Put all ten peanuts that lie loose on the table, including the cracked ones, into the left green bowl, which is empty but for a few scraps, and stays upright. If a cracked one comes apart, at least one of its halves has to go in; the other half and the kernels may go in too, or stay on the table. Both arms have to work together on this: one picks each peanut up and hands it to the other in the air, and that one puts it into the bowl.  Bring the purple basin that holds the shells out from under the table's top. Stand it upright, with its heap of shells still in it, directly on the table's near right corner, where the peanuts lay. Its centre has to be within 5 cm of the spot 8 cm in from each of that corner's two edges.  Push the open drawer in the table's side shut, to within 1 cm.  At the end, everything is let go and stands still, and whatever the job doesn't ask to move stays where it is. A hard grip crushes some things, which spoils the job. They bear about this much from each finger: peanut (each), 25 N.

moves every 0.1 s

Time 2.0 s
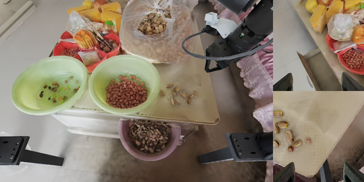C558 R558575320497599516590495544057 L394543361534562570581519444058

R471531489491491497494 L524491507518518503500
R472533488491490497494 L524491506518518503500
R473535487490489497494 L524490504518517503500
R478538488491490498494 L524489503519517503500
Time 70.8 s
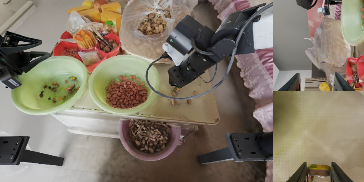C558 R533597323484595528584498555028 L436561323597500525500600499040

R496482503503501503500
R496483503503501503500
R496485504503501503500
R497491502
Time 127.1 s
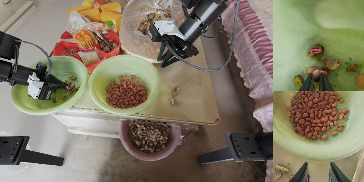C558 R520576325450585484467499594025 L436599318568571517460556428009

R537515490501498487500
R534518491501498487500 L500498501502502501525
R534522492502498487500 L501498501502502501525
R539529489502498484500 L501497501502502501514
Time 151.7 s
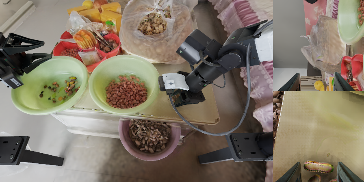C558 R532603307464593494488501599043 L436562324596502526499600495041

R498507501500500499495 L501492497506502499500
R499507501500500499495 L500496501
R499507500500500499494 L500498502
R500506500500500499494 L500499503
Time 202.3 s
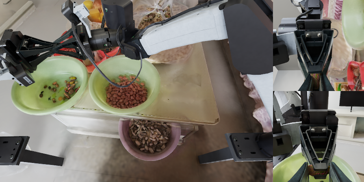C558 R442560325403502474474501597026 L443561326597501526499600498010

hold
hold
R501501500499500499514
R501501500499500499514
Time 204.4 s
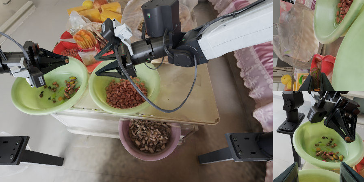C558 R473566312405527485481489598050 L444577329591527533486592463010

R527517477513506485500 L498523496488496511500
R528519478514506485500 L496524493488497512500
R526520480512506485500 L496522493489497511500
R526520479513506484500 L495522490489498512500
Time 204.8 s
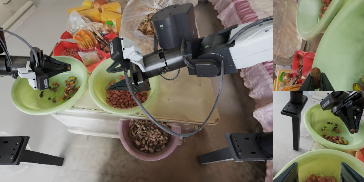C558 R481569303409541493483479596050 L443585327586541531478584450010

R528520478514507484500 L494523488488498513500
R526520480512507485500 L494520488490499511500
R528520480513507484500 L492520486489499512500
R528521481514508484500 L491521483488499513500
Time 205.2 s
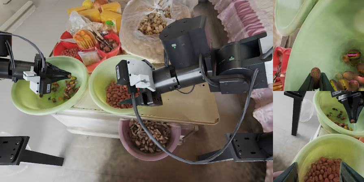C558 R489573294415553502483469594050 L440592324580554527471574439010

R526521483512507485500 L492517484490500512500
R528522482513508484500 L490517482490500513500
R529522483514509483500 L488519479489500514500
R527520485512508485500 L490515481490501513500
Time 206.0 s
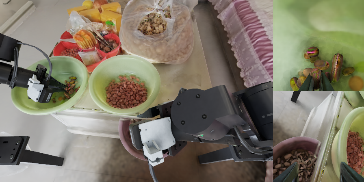C558 R503584277433571523478451584050 L436600316567572517459556428015

R530522488514512484500 L501497499501502500524
R527520490513511486500 L502496499502502500514
R527524488514511485500 L498487498499500499500
R526524489515512484500 L494476499497498498500
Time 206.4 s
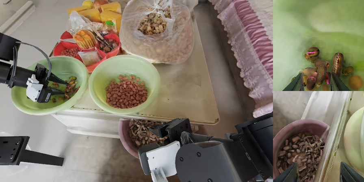C558 R510589271443575534475445580050 L436599316567572517459556428033

R520519491513511487500 L493476500497497498500
R521519489514511487500 L486474500491494496500
R523521490516512486500 L480475497484491495500
R520518493514510488500 L482479496484492495500
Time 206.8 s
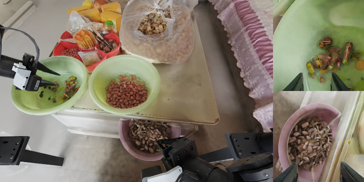C558 R516596264456577546472440574050 L432590319567571520465554424033

R521523493515510487500 L482479495483491494500
R523525495517510486500 L479482493481491493500
R518522496515509488500 L481486495483492493500
R517526499514507489500 L483488496484493492500
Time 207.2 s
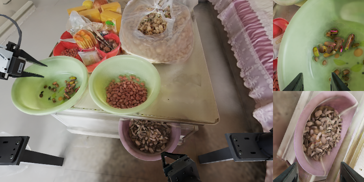C558 R521606258470576558467435569050 L424582322568571520478545414033

R515523505512507492500 L487493494484494492500
R511524506511505493500 L487494495485493493500
R509523505510504494500 L490493496487495493500
R507514504509502495500 L494495495490497494500
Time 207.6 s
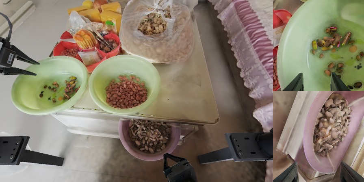C558 R524614258478574564466433566050 L419580322569571518487536408033

R504506503507501497500 L494496497490496494495
R503500504506501498500 L493497497491496494495
R503498505506500498500 L493496499491496494494
R503498505506500497500 L493496500492496494494
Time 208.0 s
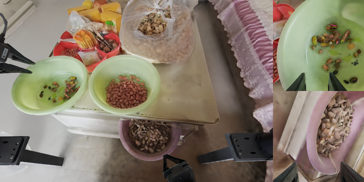C558 R524615258479573564467433566050 L415579323569571516492530405027

R504499505506500497500 L495496499492496494494
R504499505506500497500 L495497499492496494494
R505500505504500498500 L495497499492496493494
R503500503503500498500 L496497498493497494494
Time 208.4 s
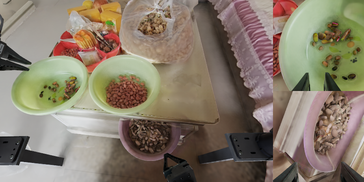C558 R524615259480571568466430563050 L413579324570570516496526403018

L499497497495498494494
L502497496496499495494
L503498497497500495494
L503498497497500495495
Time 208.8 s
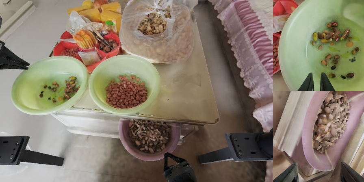C558 R525615260481570569465430562050 L412579324570570515497524403009

L503498498497499495500
L502498498498499496500
L501499499
hold
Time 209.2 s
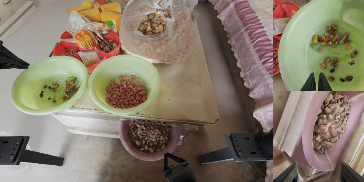C558 R525615259481570569465430562050 L413578323573567515498523403007

hold
hold
hold
hold
R499505501 L488500504493495499500
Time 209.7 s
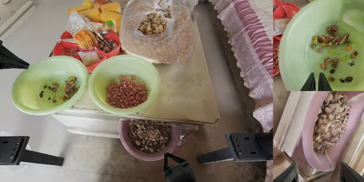C558 R525615259481570569465430562050 L413578323573567514499522402007

R499510503 L477499508488490497500
R497522508 L468499512484486495500
R496532512 L468499511483486494500
R496537518 L470501508481486493500
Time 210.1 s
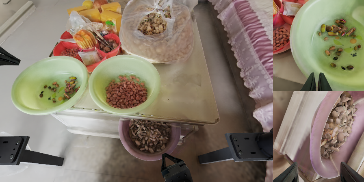C558 R524622260481570568465430562050 L402579329574566516516506401007

R495536522 L471502507480486492500
R492528521 L472504507480486492500
R490522519500498503500 L472506507480486492500
R491515514500498503500 L473508507479485492500
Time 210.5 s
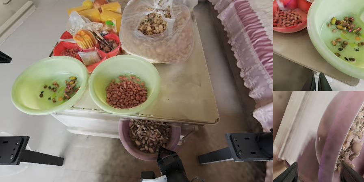C558 R523631266482571568465430563050 L391581333576563516531487406007

R494510511 L473510507478484492500
R496505507501499501460 L473513507477484492500
R498503506501499500460 L474515507477484493500
R501502506501500499469 L474518507477484493500
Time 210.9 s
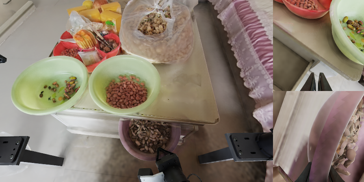C558 R521631269478567571467427560016 L382585337578560518543470415007

R504508500496500497485 L475520506476484493500
R504508500496499497485 L475524506476483493500
R505508500497499497485 L475527506476483493500
R504507498495499497490 L476531506476484493500
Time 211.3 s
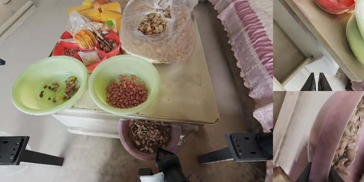C558 R521631269478567571468427560016 L372594341579557520554448434007

R504506497494499497490 L475534507476484493500
R504505497494499497490 L484525504482489495500
R504503493491499497490 L486528503483489496500
R503501488489499497490 L486531504484489497500
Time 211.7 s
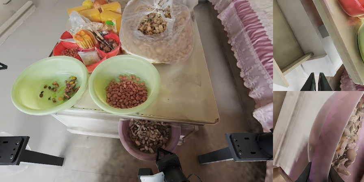C558 R521631269478567571468427560016 L367601343581556521558435450007

R503500487488499497490 L485531505485490497500
R503499483487499497490 L485538505487492498500
R503498480486499497490 L487540504490494498500
R503498478486499497490 L487544505491495499500
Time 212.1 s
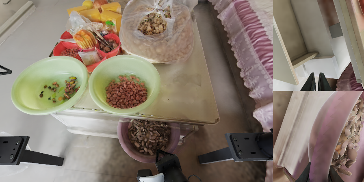C558 R520630267478571567469430564016 L362611345581555522559428464007

R504497474486499497490 L489548503493497500500
R503497470486499497490 L491549503495498501500
R502497467486500497490 L493549502497500501500
R501498472487501498490 L495536501
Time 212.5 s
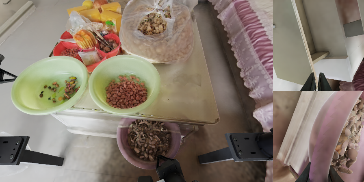C558 R520629262477574563467433567016 L359627347581554522559425469007

R501498470486501498490 L497537500
R502497468486501499490 L498539499
R501496462485501499490 L499547499
R501497466486502499490 L501538497
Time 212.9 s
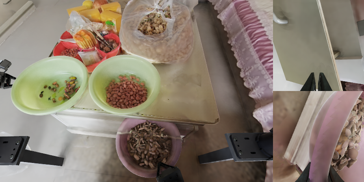C558 R520629255478579558465438571016 L359639347581554522559425469007

R499495466486502500490 L504538496
R497488473492503501490 L504537498
R496485476495502502490 L505540499
R496484479497502503490 L507539497
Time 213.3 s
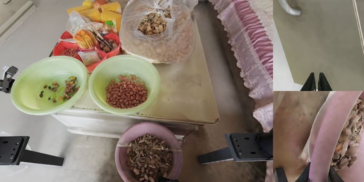C558 R519629245479585549465447577016 L359649347581555523559425469007

R498482484498502502490 L506526497
R500480489 L504514499
R499479491 L503506500
R498479492499502502490 L503504499
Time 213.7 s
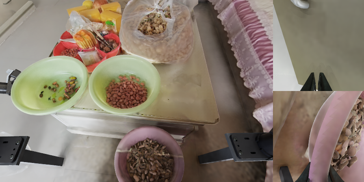C558 R520627241480585548465448578016 L359653347580555523560426470007

R497479493499502503490 L504504498
R497478495499501503490 L504504498
R496476496500501504490 L504504498
R495474496499501504490 L503503497
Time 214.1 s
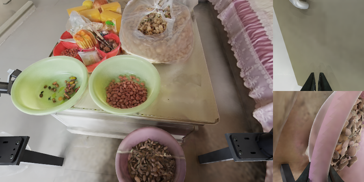C558 R520626240482586549464448578016 L360654347580555522559425470007

R494473496499501505490 L501503497
R493474496499501505490 L500502497
R493477497499501505490 L500502497
R494480497499501505490 L500501498
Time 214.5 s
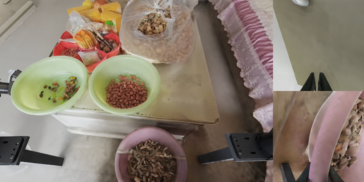C558 R520624240482586549465448578016 L360654347580556521559425470007

R494481498499501505490
R494481498499501505490
R494481498499500505490
R494483498499500505490
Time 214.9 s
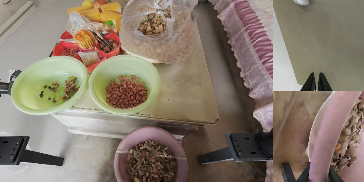C558 R520621239481586547466449579016 L360654347580556521560425470007

R495489499500500503490
R498496501
R499500502
R499501502
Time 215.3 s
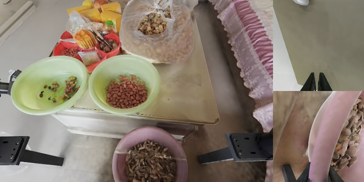C558 R519619238479586547467449579016 L360654347580556521560425470007

R499501502
R499502501
R499502501
R500503501
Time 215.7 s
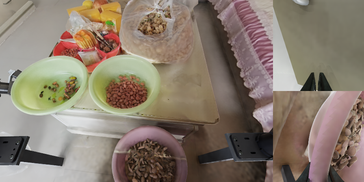C558 R519618239479585548467448579016 L360654347580556521560425470007

R500503500
R500503500
R500503500
R501503500
R501503500
R501503501
R501502500
hold
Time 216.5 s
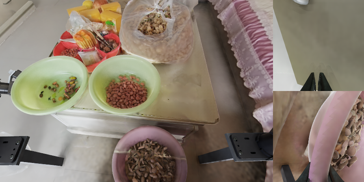C558 R519619239479585548467448579016 L360654346580556521559425470007

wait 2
R501495500
R503489500
R507475501501500501490 L503500500
R510461501502500502490 L506500500
R513448502502501503490 L511499500499501499500
R516441504502502504490 L513498502499501498500
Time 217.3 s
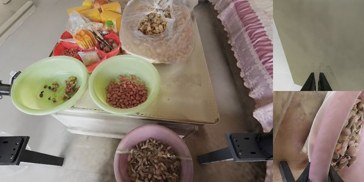C558 R522611238478584549466446577016 L363655345581555520559424471007

R516447507503503503490 L514496504
R523452512504504501490 L518496504500501497500
R528456515505505500490 L520495504500501497500
R530460516504505500490 L518493507
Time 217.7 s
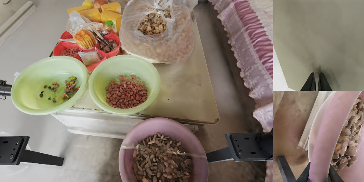C558 R527599239478583552469444577016 L367656344582554518557423471007

R533463522504507500490 L528492505500500497500
R536467529504508499490 L535491504499501496500
R535474532505508498490 L533489505500501497500
R534480538505509498490 L534489505
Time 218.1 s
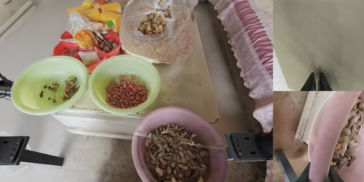C558 R535591244480581555474442577016 L376657343583553516555422470007

R532484541504509498490 L534489505500500498500
R529487541503509498490 L530489506
R526489544503509499490 L531489507
R524492546502510499490 L532489507
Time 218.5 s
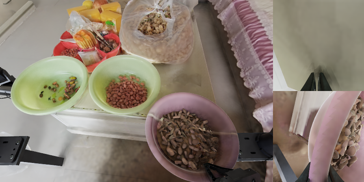C558 R542589255485580558480441578016 L386657341584553514555422470007

R524495546502509499490 L531489507500499497500
R523496547502509499490 L532489507500499497500
R522497545502507499490 L534488507500499496500
R519498542502506499490 L532488508501499497500
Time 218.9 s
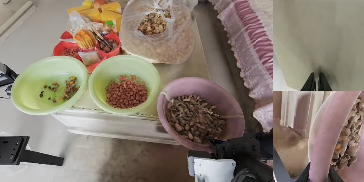C558 R548588269492580560489440579016 L395657340584553513554421471007

R518500542502505499490 L532488509502499497500
R516501539501504499490 L530488509502498497500
R514502534501503499490 L525488510502498497500
R510504527 L519488512502498497500
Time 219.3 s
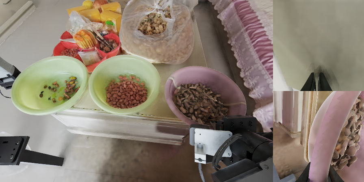C558 R552589280497580560495440580016 L403657339584553512554421472007

R507506522501499499490 L515488511502498497500
R506507519 L513488511503499497500
R504505514 L510487512504499497500
R502505510 L510487512504500497500
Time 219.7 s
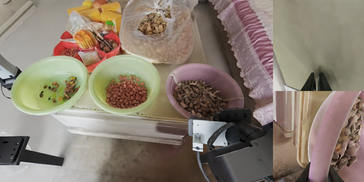C558 R554591285499580561494439579016 L406657339584553512554420474007

R501506508 L510487512504500497500
R502507508 L510487512504500497500
R503505507 L510486512504500497500
R502505506 L511486512505500497500
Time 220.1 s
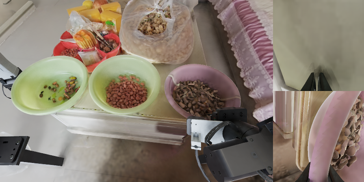C558 R554594287498580561493439579016 L407658339584553512554420475007

R502505505 L512486511505500498500
R503505504 L511486512505501497500
R503505503 L510486512505501497500
R504505502 L509486512504501497500
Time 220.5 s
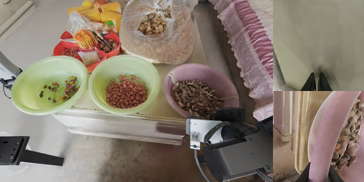C558 R553594287497579562494438578016 L409658338584553513554420475007

R504504502 L509486512504501497500
R505504502 L509486512505501497500
R505504502 L509486512505501497500
R506504501 L509486512505502497500
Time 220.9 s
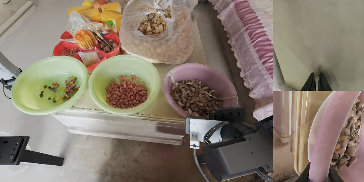C558 R553595288496578562494438578016 L409658338584553513555420476007

R505503500 L509486512505502497500
R505503499 L509486512505502497500
R505502499 L508486511505502497500
R504502498 L508487509504501496500
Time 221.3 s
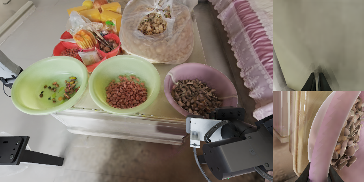C558 R554595288496578562495438578016 L409657340583555513556422473006

R504502498 L507490506503501495500
R503502498 L507492503502500495500
R503502498 L507493502502500495500
R503502498 L507493501502500495500
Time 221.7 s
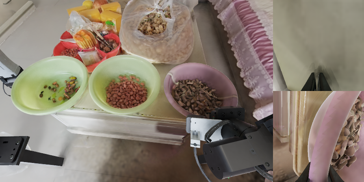C558 R554595288496578562495438578016 L409656341583555514556422473006

R503502498 L507493501502501495500
R503502498 L507493501501501495500
R503502499 L507493501501501495500
R503502499 L507493501501501495500
R503502499 L507493501501501495500
R503502499 L507493501501501495500
R502502499 L506493501501501495500
R502502499 L507493501501501495500
R502502499 L507493501501501495500
R502501499 L506493501501501495500
R502502499 L507493501501501495500
R502501499499501499531 L500491502501501495500
R502501499499501499531 L493490502501501495500
